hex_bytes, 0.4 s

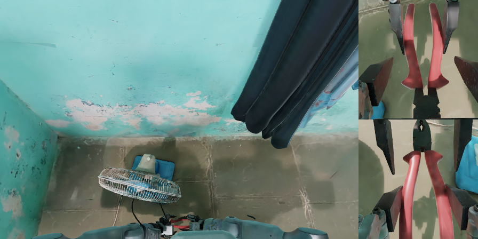R 37 1408 123, -81 57 12, -4 -26 97, 52. L 12 1394 120, 65 73 22, 3 27 -96, 72. Camera 1525, 2 88 48, 100 -2 0

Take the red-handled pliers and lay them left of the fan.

8008087FE800800800E498027FA81E8027F9804D12
